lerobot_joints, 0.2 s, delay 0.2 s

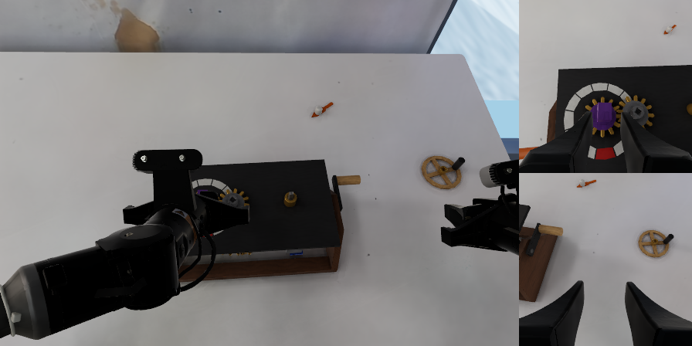R joints -25 52 -35 35 50 -56, 237 -313 197, 65 14 -75, 20 -98 0, 39. L joints -60 78 -50 48 46 -88, 261 80 184, 68 -9 -73, -5 -100 8, 27. Camera 2 4 683, 52 -3 -85, -2 -100 2
{"right_j1.pos": -25.3, "right_j2.pos": 52.3, "right_j3.pos": -35.2, "right_j4.pos": 35.4, "right_j5.pos": 50.0, "right_j6.pos": -55.8, "right_grip.pos": 39, "left_j1.pos": -60.4, "left_j2.pos": 78.3, "left_j3.pos": -49.8, "left_j4.pos": 48.4, "left_j5.pos": 46.5, "left_j6.pos": -88.0, "left_grip.pos": 27}

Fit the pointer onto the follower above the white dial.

{"right_j1.pos": -25.3, "right_j2.pos": 52.3, "right_j3.pos": -35.2, "right_j4.pos": 35.4, "right_j5.pos": 50.0, "right_j6.pos": -55.8, "right_grip.pos": 40, "left_j1.pos": -60.5, "left_j2.pos": 78.2, "left_j3.pos": -50.2, "left_j4.pos": 48.0, "left_j5.pos": 46.8, "left_j6.pos": -87.7, "left_grip.pos": 28}
